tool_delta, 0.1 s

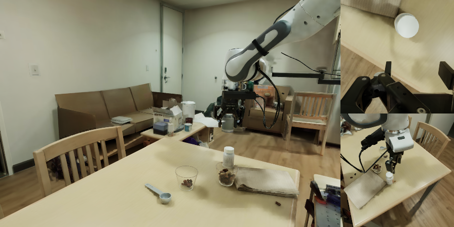R 271 289 925, -2 100 0, -100 -2 -3, 70. Camera 471, 0 24 97, 100 0 0

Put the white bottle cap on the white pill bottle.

R497500503503500500501
